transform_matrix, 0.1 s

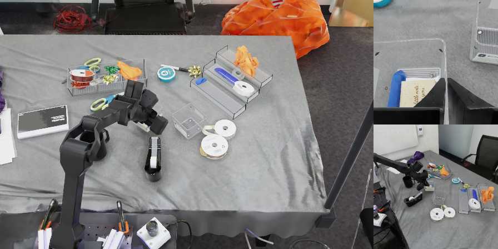R 531 -192 98, 55 -36 -76, -62 -78 -8, 0. Camera -362 -348 1176, 62 2 -78, 2 -100 -1
matrix: 0.563 -0.620 0.546 0.531 -0.515 -0.780 -0.355 -0.192 0.646 -0.082 -0.759 0.098; gripper: 0.000

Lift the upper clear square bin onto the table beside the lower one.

matrix: 0.563 -0.621 0.546 0.531 -0.517 -0.779 -0.353 -0.192 0.645 -0.083 -0.760 0.084
